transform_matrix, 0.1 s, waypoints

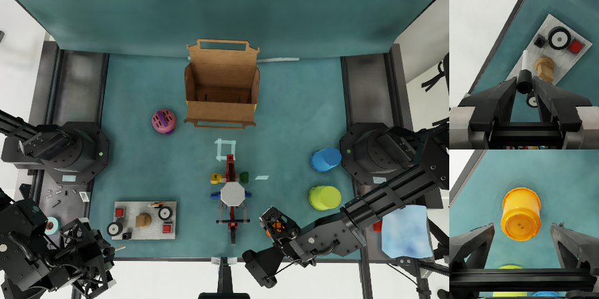R -230 -155 84, 1 -1 -100, 76 65 0, 65. L -263 268 189, -6 -2 -100, 84 53 -7, 17. Camera -152 -1 784, 21 0 -98, 0 -100 0
right matrix: -0.652 0.758 0.008 -0.230 0.758 0.652 -0.012 -0.155 -0.014 -0.002 -1.000 0.084; gripper: 0.065
left matrix: -0.532 0.844 -0.062 -0.263 0.846 0.532 -0.024 0.268 0.013 -0.065 -0.998 0.189; gripper: 0.017

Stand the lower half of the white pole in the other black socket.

right matrix: -0.649 0.760 0.014 -0.229 0.760 0.649 -0.011 -0.155 -0.017 0.003 -1.000 0.083; gripper: 0.066
left matrix: -0.513 0.858 -0.038 -0.267 0.858 0.513 -0.006 0.282 0.014 -0.036 -0.999 0.175; gripper: 0.000
